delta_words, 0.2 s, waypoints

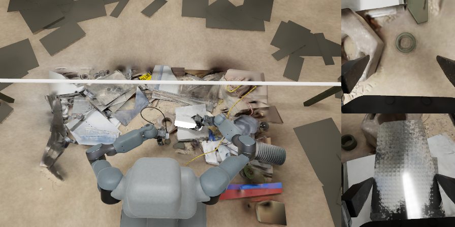R 162 1467 407, -67 73 14, 19 -1 98, 97. L -58 1451 274, 30 95 2, -8 5 -100, 101. Camera 1572, 0 95 32, 100 1 0

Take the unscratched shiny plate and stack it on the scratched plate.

R right 26 down 3 away 7 cw 5 close 41 L right 6 down 4 near 14 tipnear 1 cw 1 tipleft 4 open 1
